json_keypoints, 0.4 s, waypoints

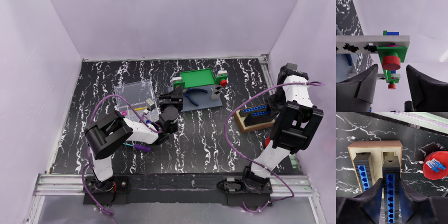R 304 -444 109, 1 -30 -95, -97 -25 6, 27. L 365 -14 195, 100 0 -1, 1 0 100, 50. Camera -186 13 939, 51 2 -86, 1 -100 -2
{"right": {"points": [302.6, -408.4, 224.0, 326.9, -438.3, 107.9, 281.4, -450.0, 111.0]}, "left": {"points": [244.9, -14.3, 196.4, 365.4, -13.8, 229.7, 364.4, -14.1, 159.6]}}

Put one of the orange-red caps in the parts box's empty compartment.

{"right": {"points": [305.1, -408.5, 212.7, 324.0, -441.2, 97.5, 291.5, -449.5, 99.4]}, "left": {"points": [249.3, -13.6, 194.9, 369.8, -13.2, 228.0, 368.8, -13.1, 158.4]}}
